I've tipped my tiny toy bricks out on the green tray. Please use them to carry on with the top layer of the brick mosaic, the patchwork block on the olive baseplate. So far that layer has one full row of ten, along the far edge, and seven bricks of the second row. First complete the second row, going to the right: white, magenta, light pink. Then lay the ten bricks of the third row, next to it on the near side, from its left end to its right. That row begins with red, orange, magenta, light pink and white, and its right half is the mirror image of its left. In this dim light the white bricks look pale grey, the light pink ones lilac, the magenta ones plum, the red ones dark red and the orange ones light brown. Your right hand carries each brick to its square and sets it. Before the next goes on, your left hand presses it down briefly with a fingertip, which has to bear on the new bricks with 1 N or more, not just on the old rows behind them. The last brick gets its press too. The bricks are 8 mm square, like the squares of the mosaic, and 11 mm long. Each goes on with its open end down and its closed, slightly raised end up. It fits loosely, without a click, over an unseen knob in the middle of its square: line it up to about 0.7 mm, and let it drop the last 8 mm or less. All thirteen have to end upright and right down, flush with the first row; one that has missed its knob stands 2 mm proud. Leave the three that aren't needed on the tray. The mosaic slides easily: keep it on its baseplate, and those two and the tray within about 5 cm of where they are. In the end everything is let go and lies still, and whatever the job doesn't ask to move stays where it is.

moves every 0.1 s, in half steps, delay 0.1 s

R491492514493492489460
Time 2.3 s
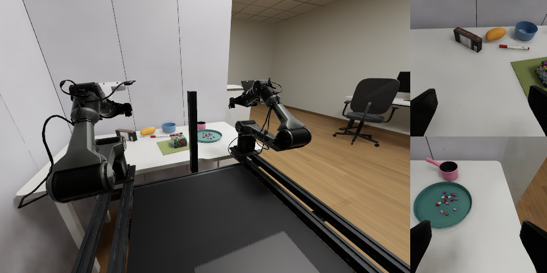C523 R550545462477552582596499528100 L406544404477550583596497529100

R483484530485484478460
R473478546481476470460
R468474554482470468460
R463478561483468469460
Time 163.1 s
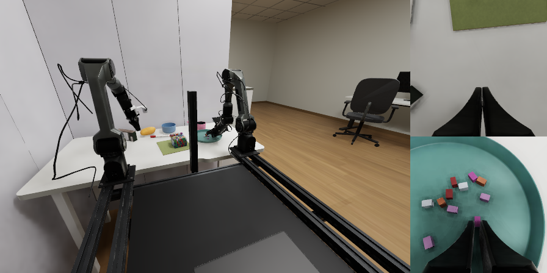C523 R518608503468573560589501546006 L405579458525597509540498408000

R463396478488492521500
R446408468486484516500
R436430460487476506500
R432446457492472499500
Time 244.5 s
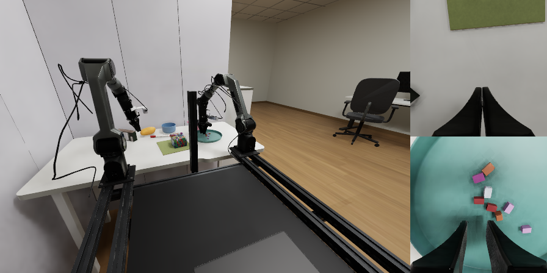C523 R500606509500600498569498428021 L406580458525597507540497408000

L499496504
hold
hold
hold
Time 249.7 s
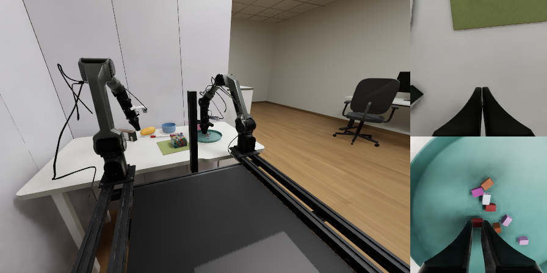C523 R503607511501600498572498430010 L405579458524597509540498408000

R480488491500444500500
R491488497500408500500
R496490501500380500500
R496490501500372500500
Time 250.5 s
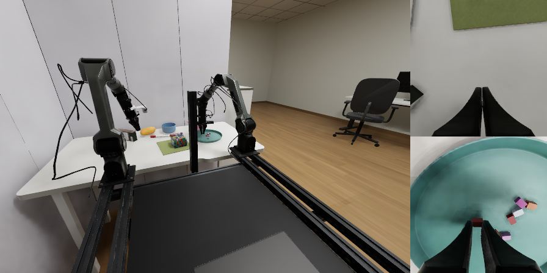C523 R498606509501600497595500530010 L405579458524597509540498408000

R498490499500370500500
R498490499500370500500
R498490499500370500500
R500490500500368500500
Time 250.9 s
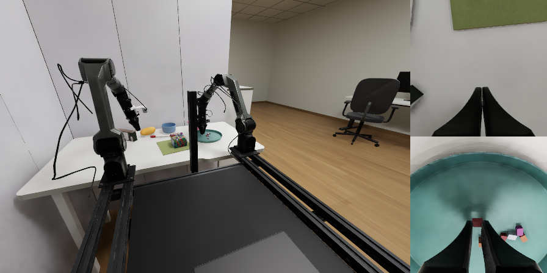C523 R498606508502600497551501586010 L405579458524597509540498408000

R500490500500368500500
R499490502500370500500
R499490502500370500500
R499490502500370500500
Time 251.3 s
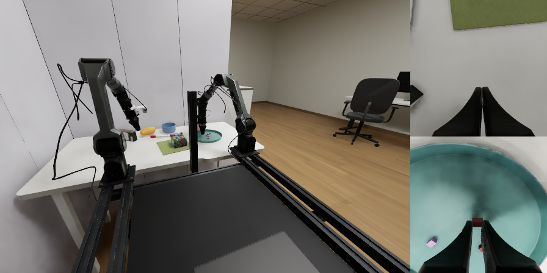C523 R498606507502600498480503598010 L405579458524597509540498408000

R499498502500412500500
R499504504500454500500
R497508503500486500500
R497514503
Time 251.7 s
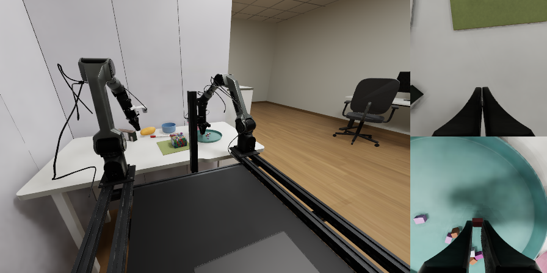C523 R499607507503600498439503579010 L405579458524597509540498408000

R497516503
R499510504
R499508504
R499508502
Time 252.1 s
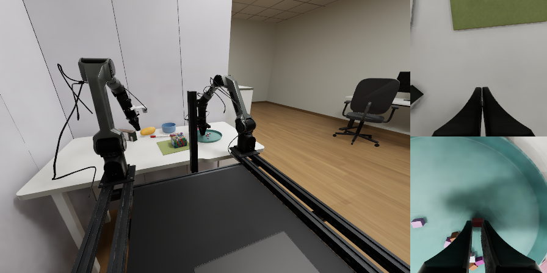C523 R499609507503600497439504579010 L405579458524597509540498408000

R497508501
R499506502
hold
hold
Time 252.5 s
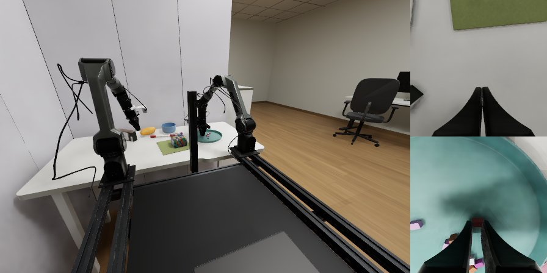C523 R499609507503600497438504579010 L405579458524597509540498408000

hold
R499502502502498501507
R500502500502498501507
hold
hold
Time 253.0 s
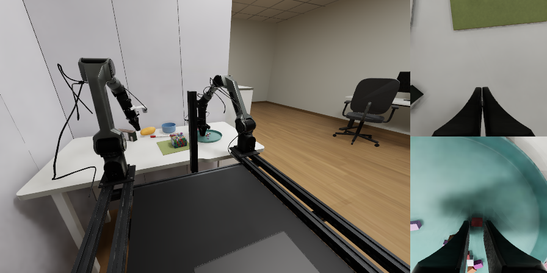C523 R499610507503600498438503578016 L405579458524597509540498408000

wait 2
R500480500
R500462500
R521462505500514500500
R545466512501528503500
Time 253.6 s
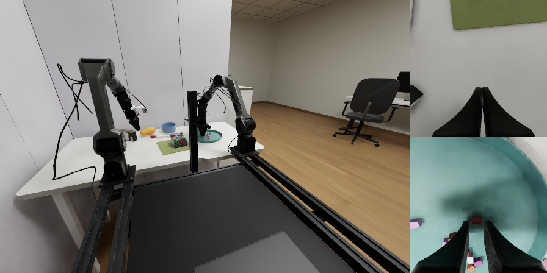C523 R499608507502600499438502578016 L405579458524597509540498408000

R540478508500526500500
R542488506498528499500
R538492507499528502500
R538492507499528502500
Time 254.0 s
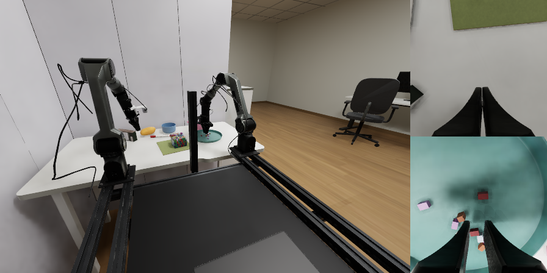C523 R505606509503600499448503585016 L405579458524597509540498408000

R526492505501522503500
R519494507501520503500
R516494508501518503500
R516494508501518503500
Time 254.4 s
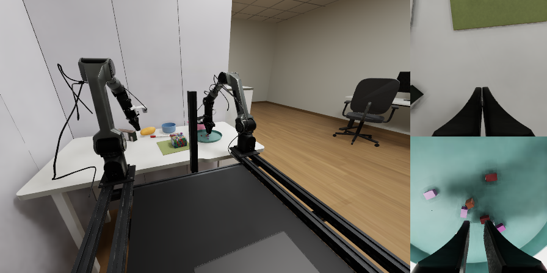C523 R511606509503600497457504590016 L405579458524597509540498408000

R516494508501518503500
R515496505501516503500
R513494507501516503500
R513494507501516503500
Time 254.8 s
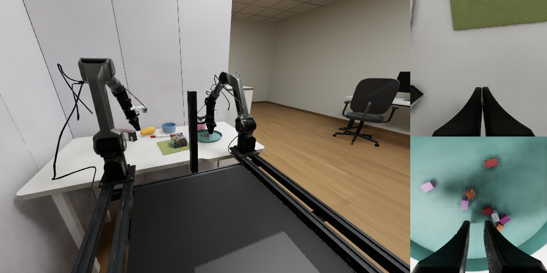C523 R514606509504600497463504593016 L405579458524597509540498408000

R507492505501560503500
R501492504501602503500
R497492503504634501500
R497492503504646501500
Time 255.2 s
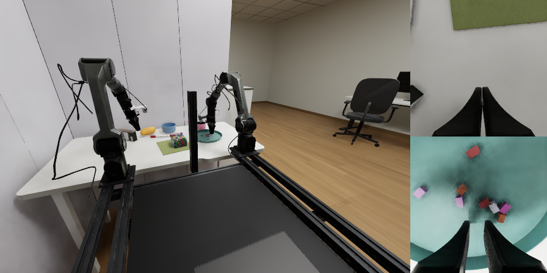C523 R515607510504600496486504599016 L405579458524597509540498408000

R497492503503602503500
R497490503501554503500
R494490504501518503500
R494490504501508503500
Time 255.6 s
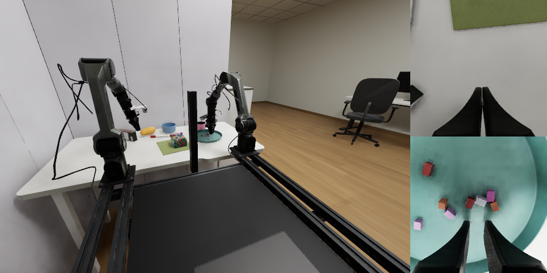C523 R515607510503600496545502589016 L405579458524597509540498408000

R494490504501506503500
R494490504501506503500
R496492505
R496492505
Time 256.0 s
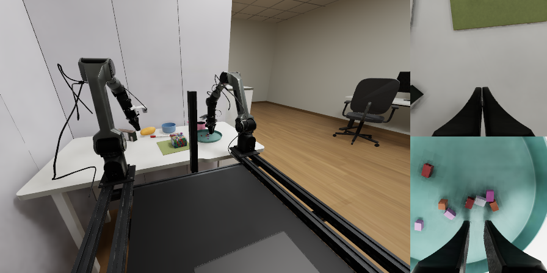C523 R515607510503600496547502588016 L405579458524597509540498408000

R497494503
hold
hold
hold
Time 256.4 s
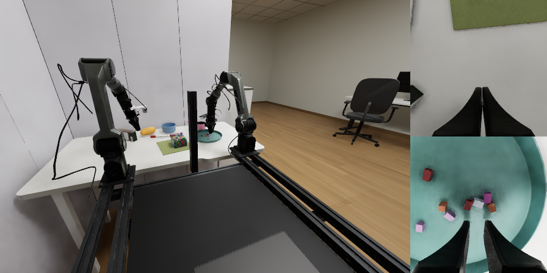C523 R514606511502600497548502588016 L405579458524597509540498408000

hold
R500500500500500500509
R500500500500500500509
R500500500500500500505
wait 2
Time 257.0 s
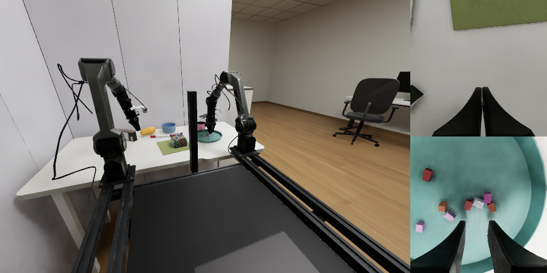C523 R514606511502600497548502588025 L405579458524597509540498408000

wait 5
R501502496500512500493
R500504494500526500493
R499504491500536500500
R501506485500538500500
R500508483498538499500
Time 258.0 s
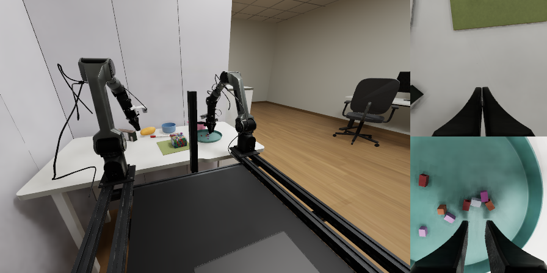C523 R514605511502600497560501580019 L405579458524597509540498408000

R499510485500538500500
R498510489500526500500
R496512492500512500500
R496512494
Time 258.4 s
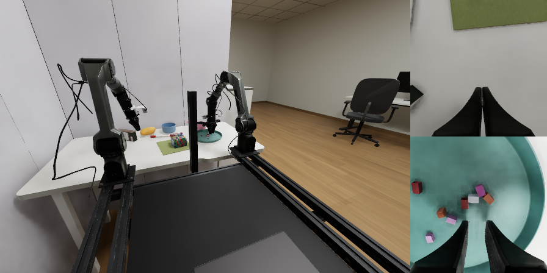C523 R515606510502600497575501566019 L405579458524597509540498408000

R496514494
R498520493
R498528493
R499528491
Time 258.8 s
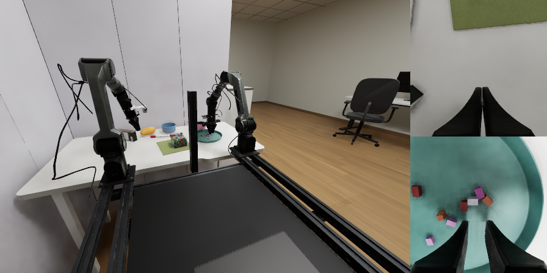C523 R514606510501600498575501566019 L405579458524597509540498408000

R500526489
R500520489
R500516489
R498514493
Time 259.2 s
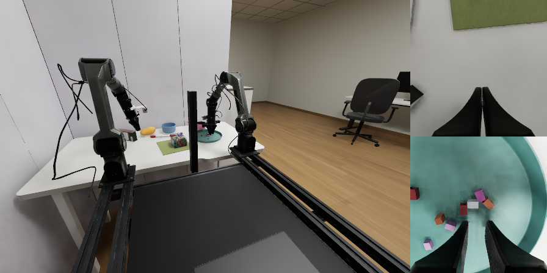C523 R514608510501600498575501566019 L405579458524597509540498408000

R495514496
R491510501
R490508505
R488504509
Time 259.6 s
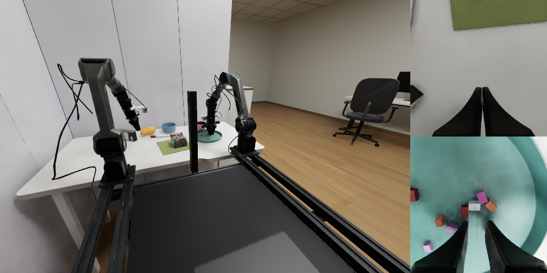C523 R514609510501600497575501566019 L405579458524597509540498408000

R489504507
R489504507
R490504505
R490506503
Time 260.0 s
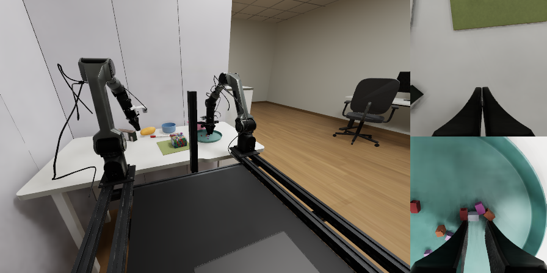C523 R512609513500600499575501566019 L405579458524597509540498408000

R490506503
R494506500
R497504497
R500504494
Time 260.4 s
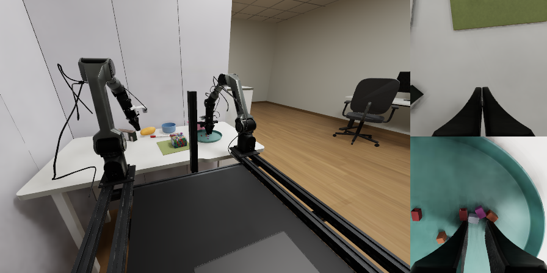C523 R511609514500600499575501566019 L405579458524597509540498408000

R500504494
R500504494
R500504494
R499504496
R499504497
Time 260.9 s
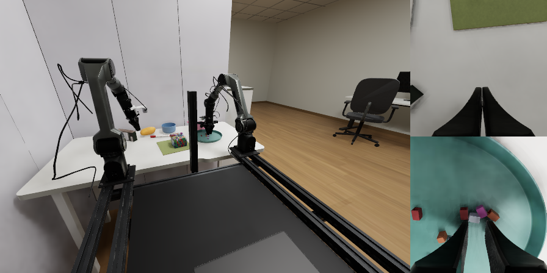C523 R511609514501600498575501567019 L405579458524597509540498408000

hold
hold
hold
hold
R500500500500500500490
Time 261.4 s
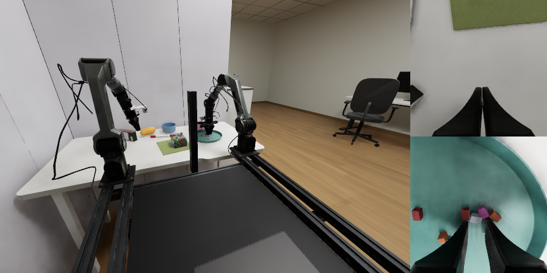C523 R510610513501600497574501567019 L405579458524597509540498408000

R500500500500500500490
hold
hold
hold
